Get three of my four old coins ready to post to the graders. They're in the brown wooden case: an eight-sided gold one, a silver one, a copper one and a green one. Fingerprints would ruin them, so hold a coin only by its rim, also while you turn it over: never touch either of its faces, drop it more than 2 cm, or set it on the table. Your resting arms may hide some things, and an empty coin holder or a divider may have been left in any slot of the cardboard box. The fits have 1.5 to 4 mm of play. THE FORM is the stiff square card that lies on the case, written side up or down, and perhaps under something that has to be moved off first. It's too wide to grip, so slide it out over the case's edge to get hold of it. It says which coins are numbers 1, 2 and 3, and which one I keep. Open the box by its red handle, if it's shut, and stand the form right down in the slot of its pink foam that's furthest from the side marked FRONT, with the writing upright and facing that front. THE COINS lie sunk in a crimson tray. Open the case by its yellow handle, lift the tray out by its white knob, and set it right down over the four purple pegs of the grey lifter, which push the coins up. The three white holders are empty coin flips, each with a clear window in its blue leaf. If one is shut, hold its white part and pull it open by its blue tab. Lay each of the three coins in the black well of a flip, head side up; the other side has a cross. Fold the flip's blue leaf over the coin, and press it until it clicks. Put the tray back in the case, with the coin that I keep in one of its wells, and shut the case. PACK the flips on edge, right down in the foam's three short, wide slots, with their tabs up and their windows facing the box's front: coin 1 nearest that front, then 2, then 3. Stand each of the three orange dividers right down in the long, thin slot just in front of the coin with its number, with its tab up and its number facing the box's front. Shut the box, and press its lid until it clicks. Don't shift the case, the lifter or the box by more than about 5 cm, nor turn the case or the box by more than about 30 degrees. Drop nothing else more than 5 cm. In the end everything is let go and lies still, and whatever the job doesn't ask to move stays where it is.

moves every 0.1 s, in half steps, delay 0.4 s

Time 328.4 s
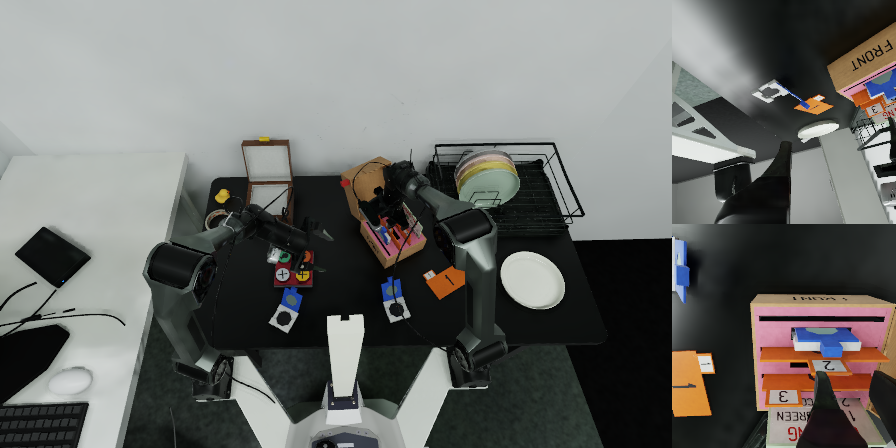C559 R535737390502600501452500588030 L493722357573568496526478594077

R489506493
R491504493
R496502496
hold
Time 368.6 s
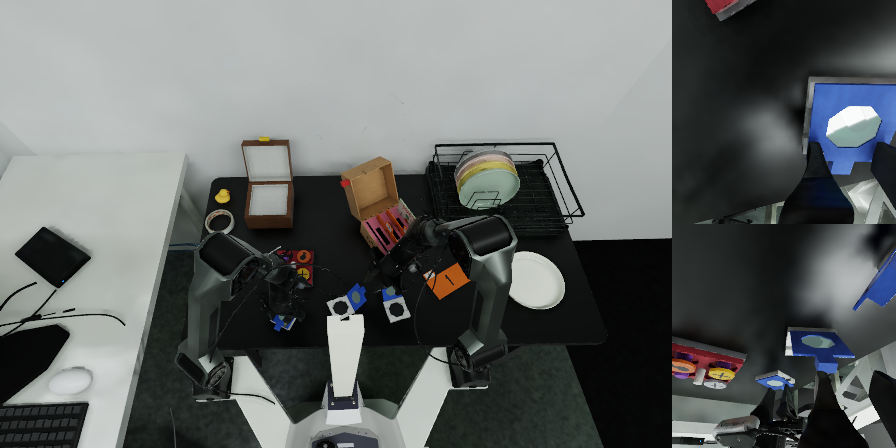C559 R523748346448582477544503410029 L459766328487597478588501453039

L504504500
L506504497
L504504500
L504504500
L504504500
L504504500
L504502500
L504502498
L504504498
R500494502506492501500 L504494504
R502486504512486503500 L507484509
R503482506516482505500 L514476525500500500540
R502484504514482505500 L519472534500500500540
R502486502512484503500 L517470537500500500526
R502492500508488501500 L511476529502500500507
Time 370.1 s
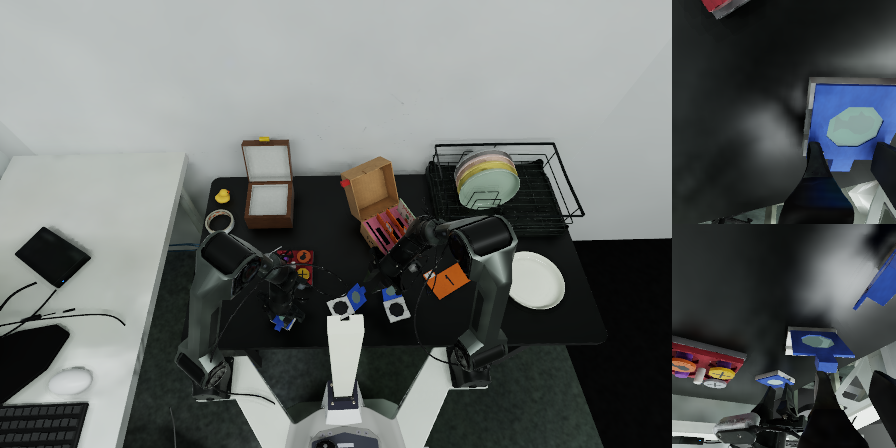C559 R523747347448582478546505411029 L459766328487597478588501453038

R502494500504494502500 L506480524
R500498498 L504482524
L504482526
L504484524
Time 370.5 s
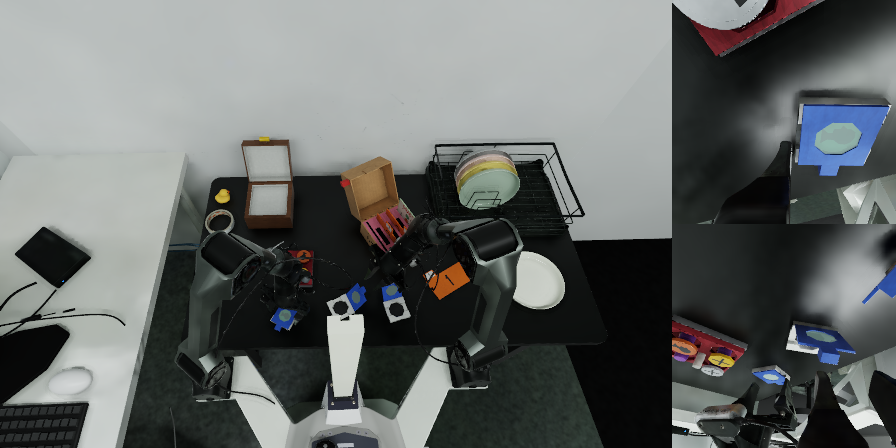C559 R523745348448583480553513416029 L463763332488597477588500453077

L502484522
L502486522
L500488520
L497490514
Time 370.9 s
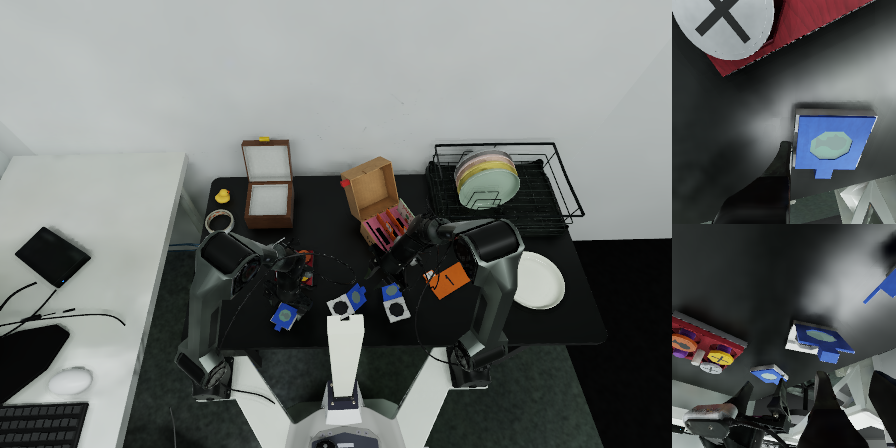C559 R523745348448583480554513417029 L464762335488597478589500453077

L495492509
L492494505
L492494505
L492494505
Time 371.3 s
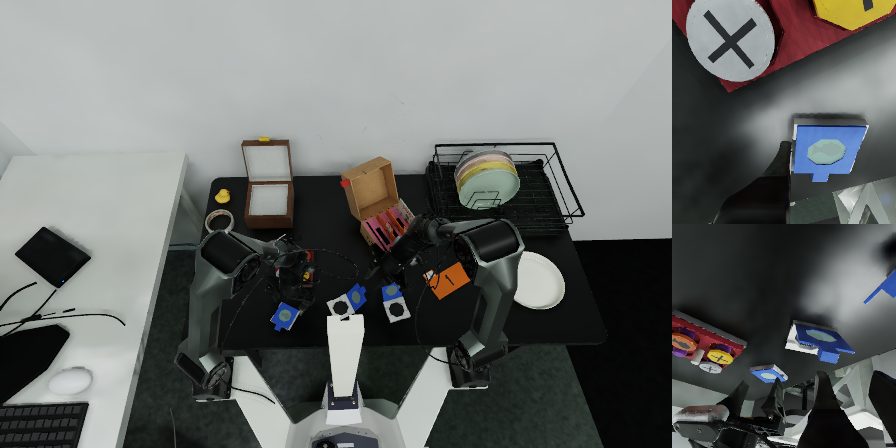C559 R523745348448583480554514417029 L466761338488597478589500454077

L494494505
L498496504
L500496504
L500496502
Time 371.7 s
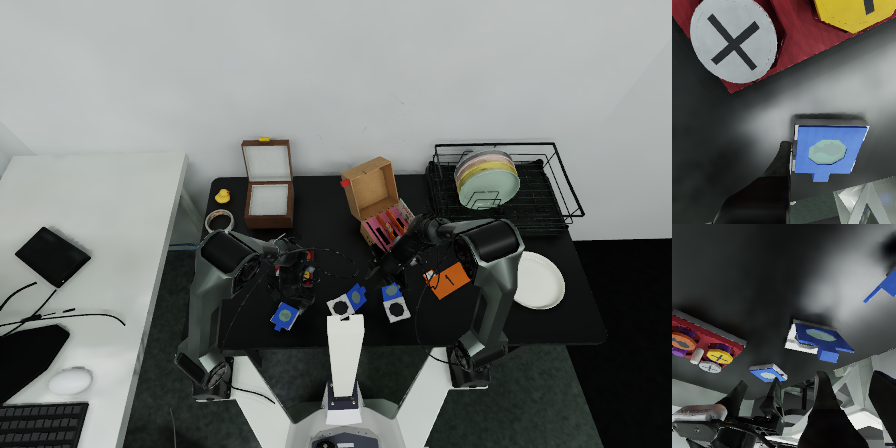C559 R523745348448583480554514417029 L465761338488597478589501453077

hold
hold
hold
hold
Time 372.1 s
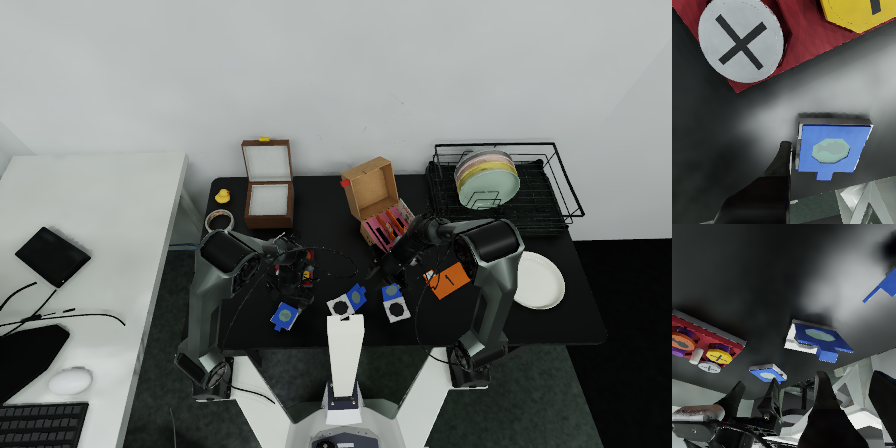C559 R523745348448583479554514417029 L465760338487597478588501453077

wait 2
L500510496
L499520492498498500500
L499530490
L497534488
L497532488
L499528490
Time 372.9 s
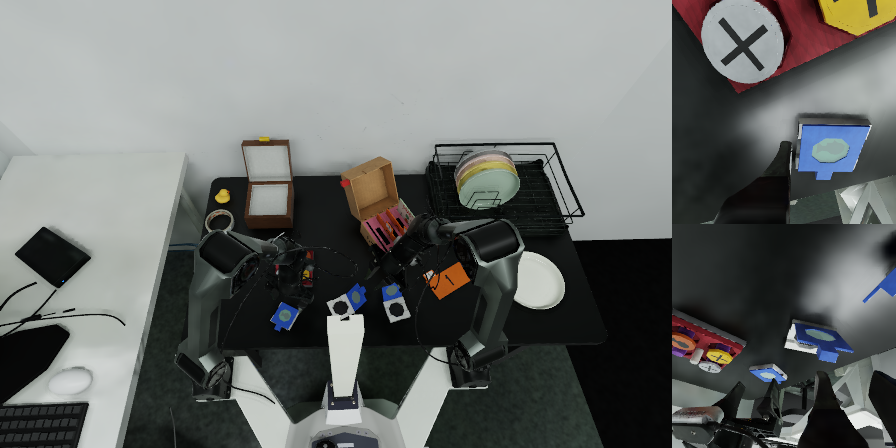C559 R523745348448583480554514417029 L465760339488597478588501453077

L499526492
L499526492
L499524490
L501522490
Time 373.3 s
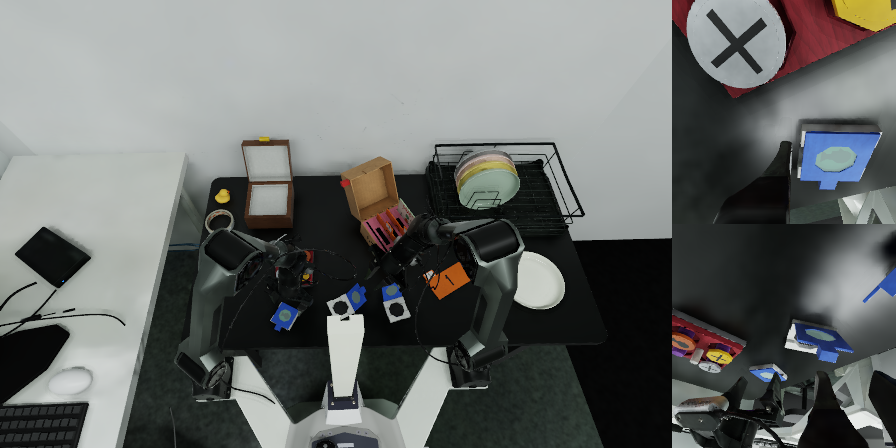C559 R523745348448583480554514417029 L464764338487597478588501453077

L501518490
L501514492
L501512492
L501510494500500500492
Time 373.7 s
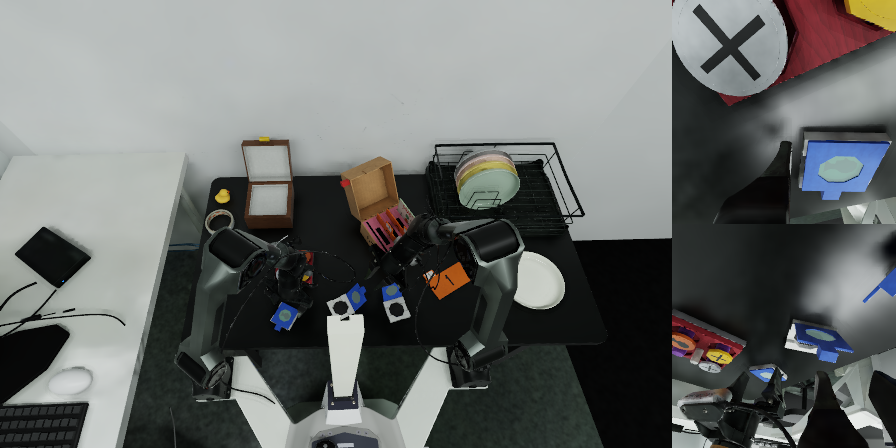C559 R523745348448583480554514417029 L464767337487597478589501453077

L499510494500500500492
L499510492498500500485
L501508494498500500485
L502504496500500500485
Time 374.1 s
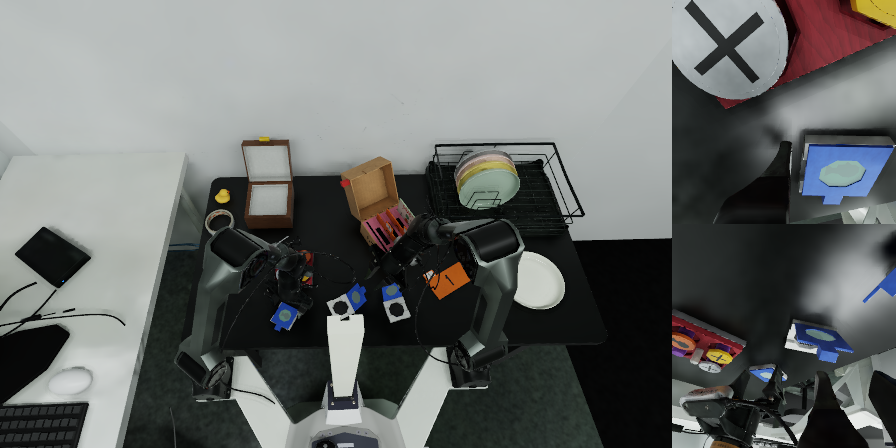C559 R523745348448583480554514417029 L464767337487597478589501454074

L502502496500500500485
L502502496500500500492
L500502496498500500492
L500502496498500500492
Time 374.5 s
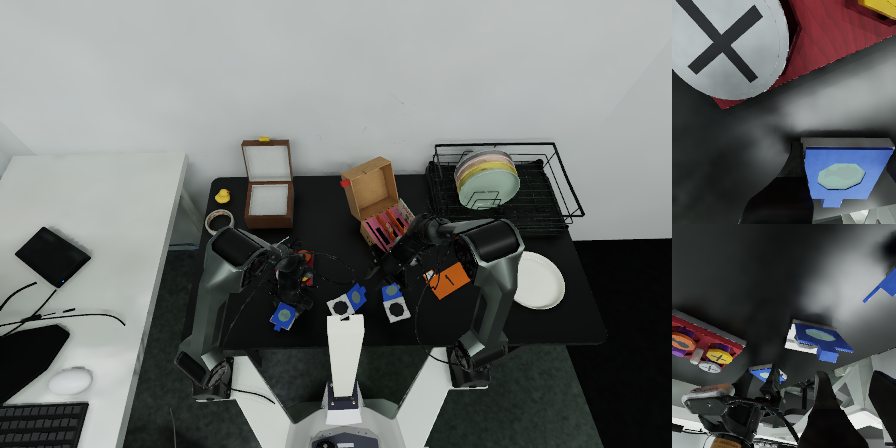C559 R523745348448583480554514417029 L463768337487597478589501454062

L500502496
hold
hold
R508486525508502501500 L500490498
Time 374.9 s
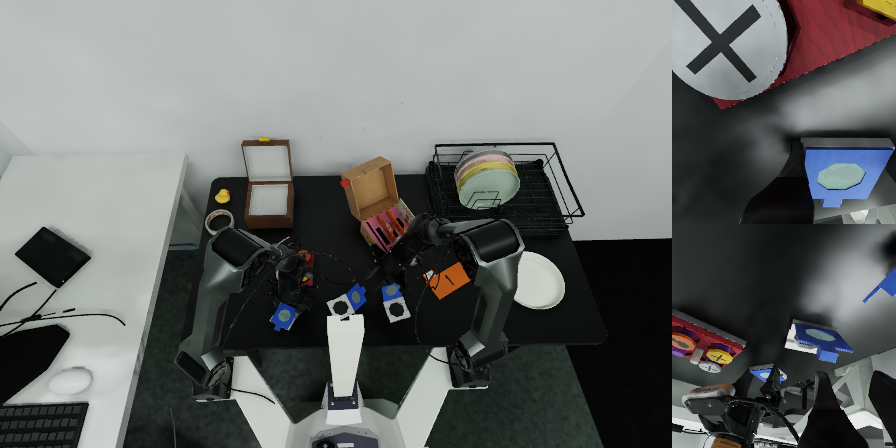C559 R523745348448583480554514417029 L463768337487597478589501454061

R515474553516506505500 L500476498
R513476549514504505500 L500478498
R517470557518504502500 L498472502
R522464562522504502500 L498468504
R529458574526504504500 L499464506
R526466560522502502500 L499470506
R527464558522502500500 L507470509500496498490
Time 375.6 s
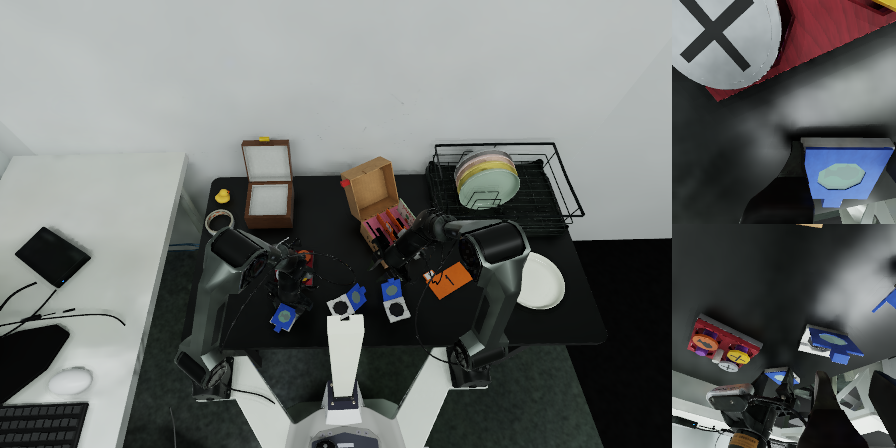C559 R525741354445583487550520416029 L464767336487596477589501454061

R532458559524502500500 L517470512498490496490
R538452567528504499500 L526466518495486492490
R531462555522502498500 L524470520497488492490
R535460551524502498500 L530464521495484490490
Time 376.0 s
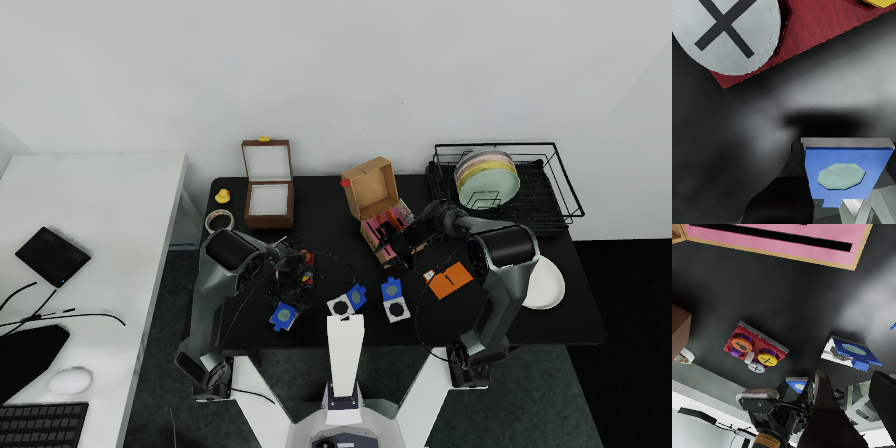C559 R529735364443582499546531417029 L464764335487596476589500454061

R541454552526502496500 L536456525493480489490
R547446558530502495500 L545450528491476487490
R539456549524500496500 L536456525493482489490
R540454545524500494500 L536456523493482487490
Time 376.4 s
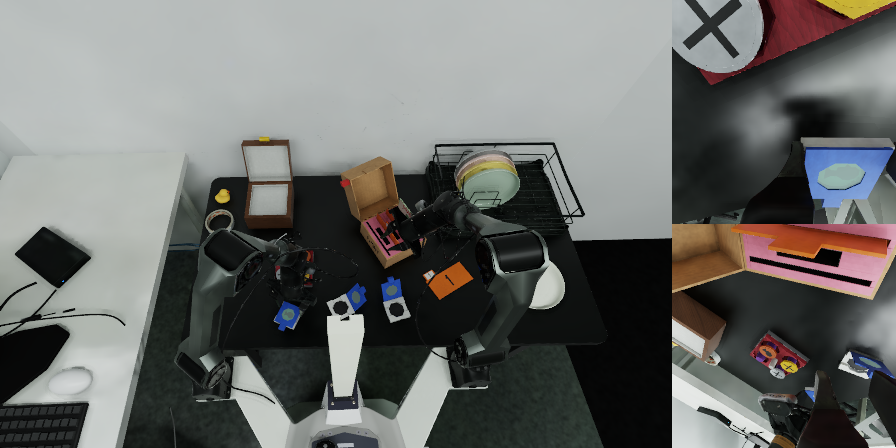C559 R535729373443582511543541420029 L468762336492596472592496460061

R546450544525500492500 L538454525493478487490
R553440547529500491500 L545450526491476485490
R542452540525500492500 L536456523493480489490
R543450534525498490500 L536454523493480489490
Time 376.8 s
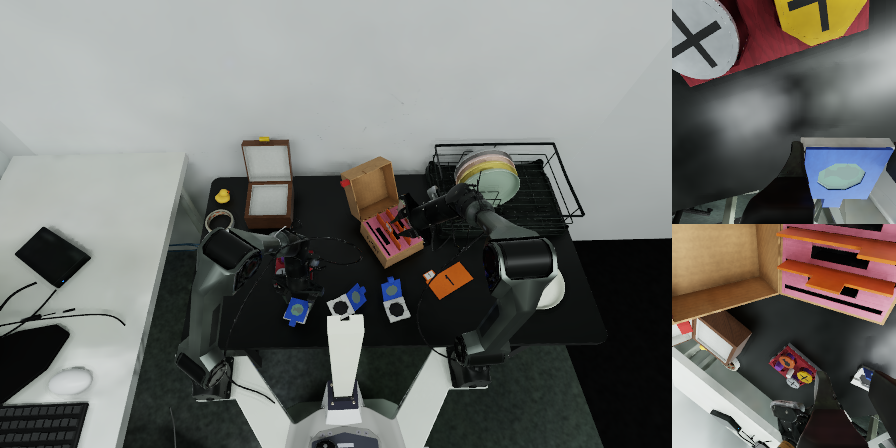C559 R541722381444580522542550424029 L474757338501594466595489471061

R547444534527498487500 L538452525491476487490
R558434537531498485500 L545448526489474485490
R545448530525498488500 L534458523491480489490
R544444524525496486500 L536456521489478489490
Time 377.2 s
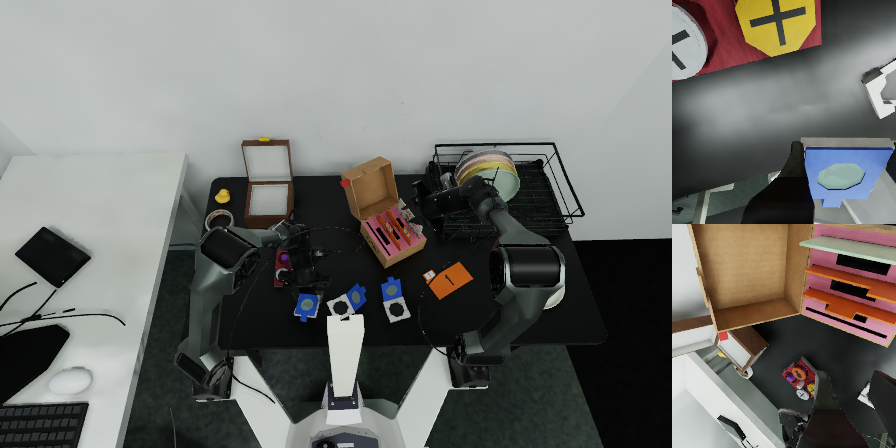C559 R548714387447578533542558430029 L481752340511592462596481482061

R546438520526494482500 L540452522489476487490
R552430521530494479500 L545448526487474485490
R558420517536492475500 L555440529484468483490
R559412511539490468500 L565432532482464480490
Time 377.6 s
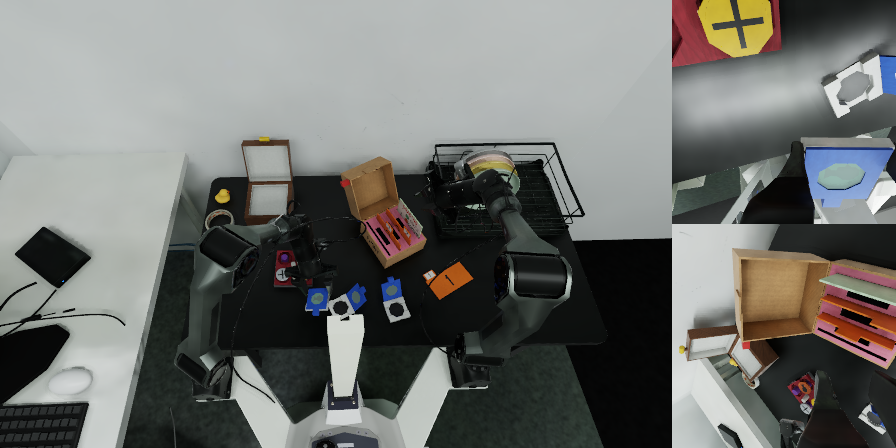C559 R556705391451576543546564439029 L488747342521589459596474494061

R554410501539486464500 L571426534480460478490
R550412495537482461500 L575422533480460476490
R539420488532480459500 L575420533480460476490
R533426483532478457500 L577420531480462476490
